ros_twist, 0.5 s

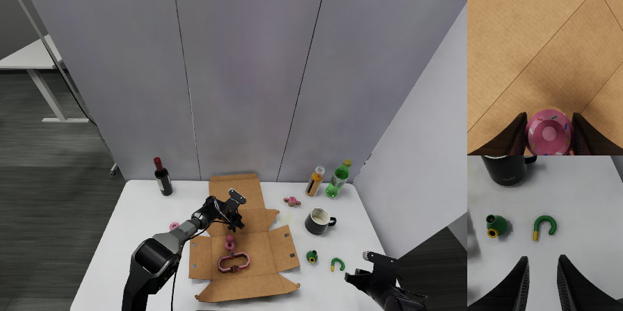R 190 -357 215, 61 -12 -78, -24 -97 -3, 21. L 432 37 98, 35 -29 -89, -67 -75 -2, 35. Camera -46 32 945, 71 2 -71, 3 -100 1

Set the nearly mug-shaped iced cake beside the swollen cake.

right_twist: {linear: {x: 0.000, y: 0.000, z: 0.000}, angular: {x: 0.00, y: 0.00, z: 0.00}}
right_gripper: {position: 0.020}
left_twist: {linear: {x: -0.057, y: -0.025, z: -0.040}, angular: {x: 0.05, y: 0.07, z: -0.19}}
left_gripper: {position: 0.029}
